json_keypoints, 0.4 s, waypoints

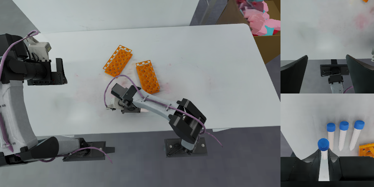R 203 -12 63, 1 12 -99, 100 -5 0, 14. L 280 326 314, 48 1 -88, -2 -100 -2, 87. Camera -5 -40 852, 36 0 -93, -4 -100 -2
{"right": {"points": [202.4, -26.4, 181.9, 186.7, -11.0, 62.8, 220.2, -12.5, 62.9]}, "left": {"points": [222.9, 325.2, 419.9, 279.1, 272.6, 313.5, 281.1, 379.6, 315.4]}}

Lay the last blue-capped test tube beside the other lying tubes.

{"right": {"points": [193.6, -1.8, 167.9, 185.3, -4.5, 47.8, 205.3, -5.1, 48.1]}, "left": {"points": [222.9, 325.3, 420.1, 279.3, 272.6, 313.7, 281.3, 379.6, 315.7]}}
